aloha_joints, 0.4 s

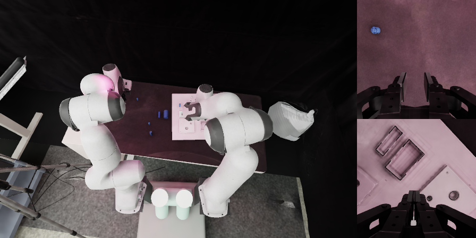R joints 45 5 -32 -148 5 152 98, 434 -156 103, 0 0 -100, -71 70 0, 1. L joints 11 18 0 -125 -1 143 55, 549 364 108, 0 -1 -100, -100 -4 0, 24. Camera -163 -20 1209, 47 0 -88, 3 -100 2
[0.198, 0.322, 0.008, -2.184, -0.017, 2.502, 0.966, 0.28, 0.792, 0.081, -0.566, -2.583, 0.092, 2.649, 1.716, 0.01]

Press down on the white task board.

[0.129, 0.268, -0.001, -2.262, 0.011, 2.529, 0.845, 0.28, 0.718, 0.012, -0.647, -2.660, 0.015, 2.670, 1.610, 0.00]
